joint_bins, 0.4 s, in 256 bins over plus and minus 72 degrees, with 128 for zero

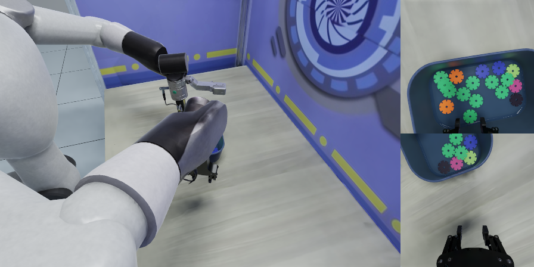R joints 96 42 -112 -98 82 61 8, 415 -124 105, 9 16 -98, 88 -48 0, 39. L joints -60 36 74 -89 -139 57 69, 426 142 51, 8 -9 -99, -30 -95 6, 40. Camera 319 -512 681, 17 68 -71, 97 -26 -2

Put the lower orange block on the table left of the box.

128 128 128 128 128 128 128 148 116 131 138 129 140 146 107 147
